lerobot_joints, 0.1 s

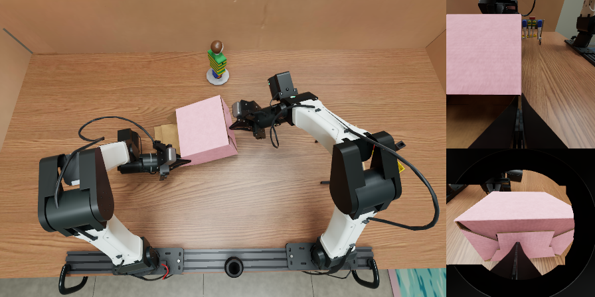R joints 15 117 79 -33 -57 -69, 375 -7 105, -2 86 -52, 100 5 4, 0. L joints 11 111 49 -36 72 98, 287 138 58, 13 -95 -30, -99 -13 0, 3. Camera 55 32 784, 35 -1 -94, -3 -100 0
{"right_j1.pos": 15.1, "right_j2.pos": 116.5, "right_j3.pos": 78.8, "right_j4.pos": -32.9, "right_j5.pos": -56.9, "right_j6.pos": -68.8, "right_grip.pos": 0, "left_j1.pos": 11.0, "left_j2.pos": 111.4, "left_j3.pos": 48.6, "left_j4.pos": -35.6, "left_j5.pos": 72.0, "left_j6.pos": 98.4, "left_grip.pos": 3}

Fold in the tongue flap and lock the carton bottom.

{"right_j1.pos": 17.5, "right_j2.pos": 118.3, "right_j3.pos": 74.2, "right_j4.pos": -26.1, "right_j5.pos": -61.7, "right_j6.pos": -64.1, "right_grip.pos": 0, "left_j1.pos": 9.4, "left_j2.pos": 110.2, "left_j3.pos": 49.3, "left_j4.pos": -35.3, "left_j5.pos": 75.7, "left_j6.pos": 99.7, "left_grip.pos": 0}
